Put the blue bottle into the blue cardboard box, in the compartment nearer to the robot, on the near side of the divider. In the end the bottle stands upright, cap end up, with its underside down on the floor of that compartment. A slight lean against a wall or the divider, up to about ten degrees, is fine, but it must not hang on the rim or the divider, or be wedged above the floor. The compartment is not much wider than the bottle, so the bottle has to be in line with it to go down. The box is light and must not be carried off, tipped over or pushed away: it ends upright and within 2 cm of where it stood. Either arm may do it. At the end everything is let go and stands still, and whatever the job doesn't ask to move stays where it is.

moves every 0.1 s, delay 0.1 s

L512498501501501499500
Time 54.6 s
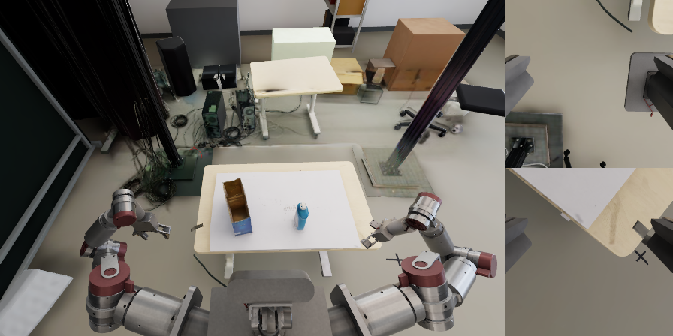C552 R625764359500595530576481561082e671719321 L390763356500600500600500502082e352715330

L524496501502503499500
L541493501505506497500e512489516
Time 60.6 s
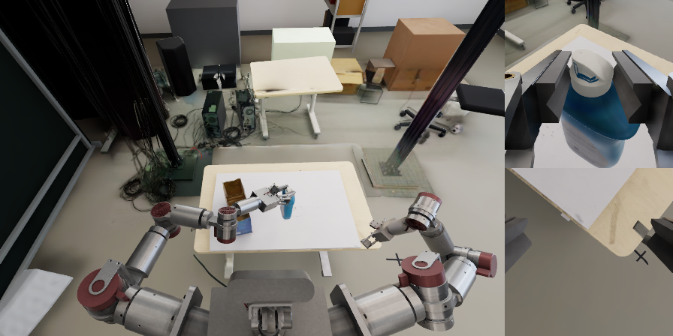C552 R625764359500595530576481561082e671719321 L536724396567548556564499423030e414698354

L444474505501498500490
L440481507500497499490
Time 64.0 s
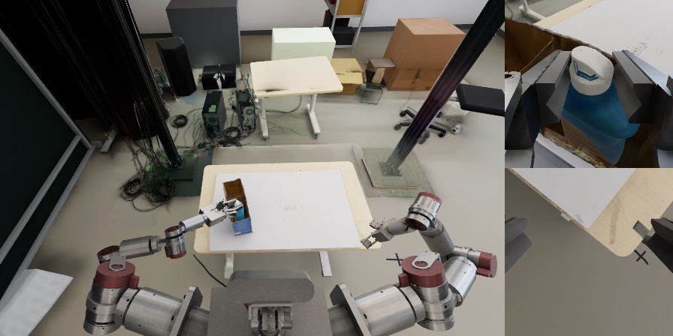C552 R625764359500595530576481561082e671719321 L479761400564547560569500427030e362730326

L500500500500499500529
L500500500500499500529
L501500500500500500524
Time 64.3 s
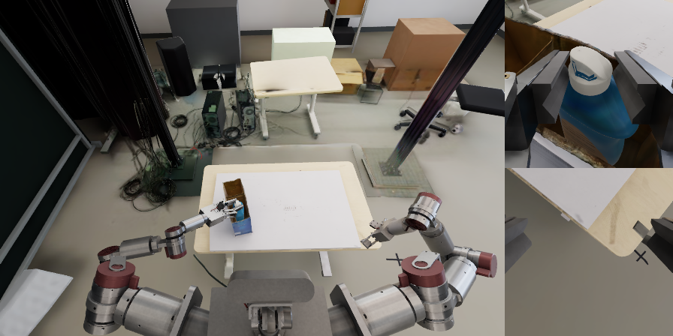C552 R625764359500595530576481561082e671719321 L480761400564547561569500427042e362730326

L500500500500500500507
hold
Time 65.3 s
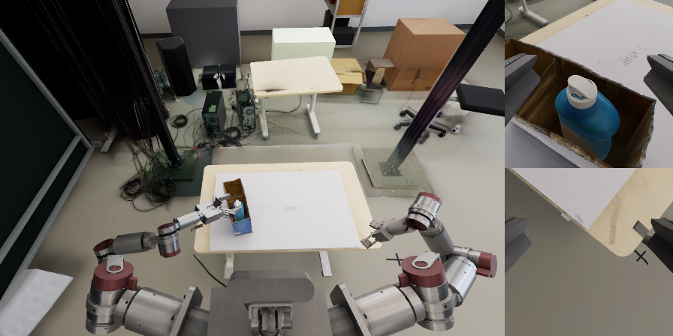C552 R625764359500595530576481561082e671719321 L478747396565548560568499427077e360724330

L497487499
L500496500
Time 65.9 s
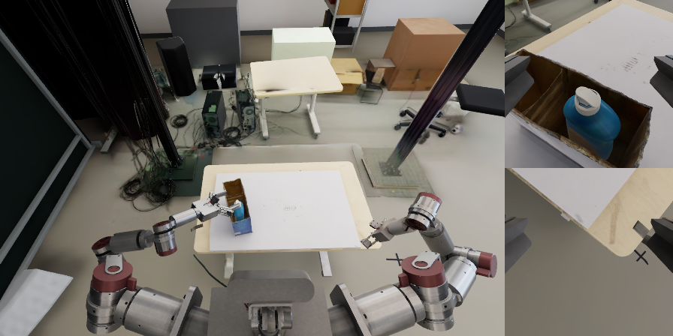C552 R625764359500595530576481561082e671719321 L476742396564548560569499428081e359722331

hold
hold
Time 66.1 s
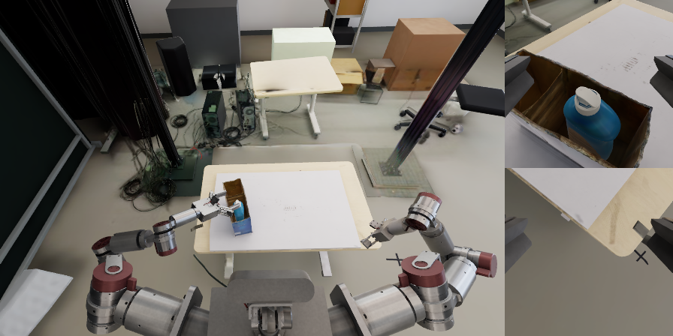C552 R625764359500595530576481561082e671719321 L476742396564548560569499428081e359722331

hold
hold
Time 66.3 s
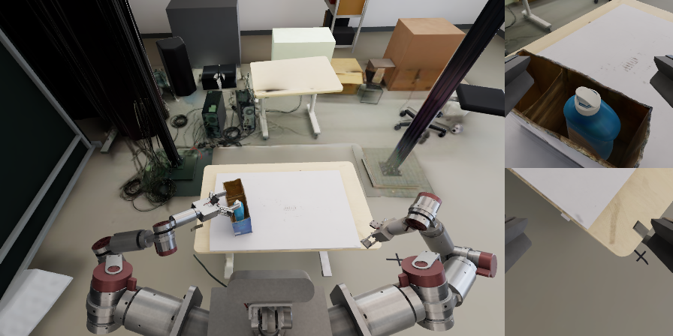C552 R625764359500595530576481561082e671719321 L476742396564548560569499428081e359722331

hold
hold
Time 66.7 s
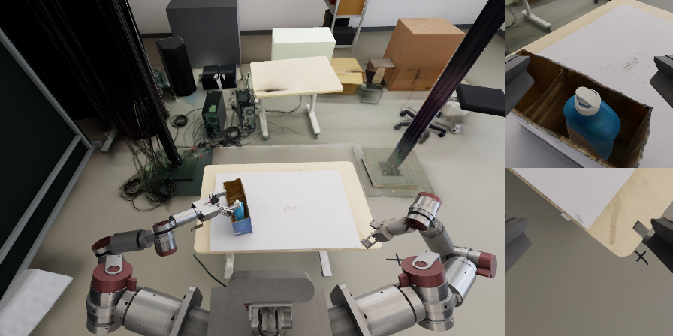C552 R625764359500595530576481561082e671719321 L476742396564548560569499428081e359722331

done
